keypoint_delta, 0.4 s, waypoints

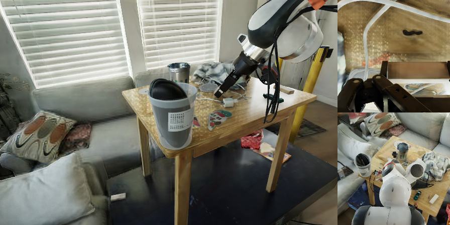R 180 264 627, -49 82 29, -51 0 -86, 74. Camera 284, -3 48 88, 100 7 0

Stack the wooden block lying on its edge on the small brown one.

R532435512511526450501494502
